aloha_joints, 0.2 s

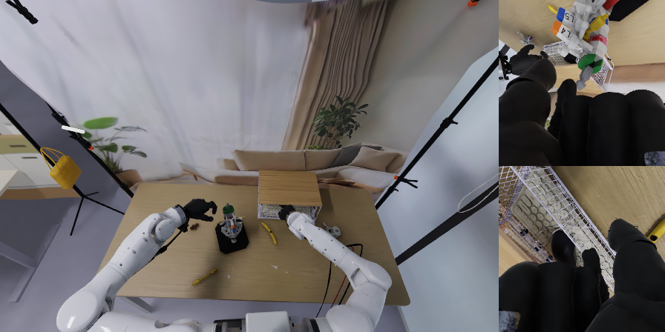R joints -41 -45 28 -95 -55 5 47, 543 -200 159, -5 -4 -100, -99 -10 5, 26, tips 0 -126 208, 11 -157 199, -20 -127 106, -7 -125 94, 13 -116 90. L joints -16 -14 22 -105 -19 -12 -14, 475 187 359, -20 -74 -64, 98 -21 -7, 17, tips -12 141 204, 4 160 197, -19 130 105, -5 128 94, 12 123 87. Camera -52 61 1270, 67 -4 -74, -5 -100 1
[-0.274, -0.239, 0.385, -1.832, -0.328, -0.217, -0.249, 0.19, -0.012, 0.141, 0.204, 0.004, 0.160, 0.197, -0.019, 0.130, 0.105, -0.005, 0.128, 0.094, 0.012, 0.123, 0.087, -0.710, -0.790, 0.490, -1.664, -0.959, 0.089, 0.823, 0.27, 0.000, -0.126, 0.208, 0.011, -0.157, 0.199, -0.020, -0.127, 0.106, -0.007, -0.125, 0.094, 0.013, -0.116, 0.090]

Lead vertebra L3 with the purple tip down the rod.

[-0.279, -0.235, 0.379, -1.831, -0.409, -0.166, -0.280, 0.21, -0.012, 0.141, 0.204, 0.004, 0.160, 0.197, -0.019, 0.130, 0.105, -0.005, 0.128, 0.094, 0.012, 0.123, 0.087, -0.720, -0.772, 0.451, -1.654, -1.037, 0.091, 0.830, 0.27, 0.000, -0.126, 0.208, 0.011, -0.157, 0.199, -0.020, -0.127, 0.106, -0.007, -0.125, 0.094, 0.013, -0.116, 0.090]
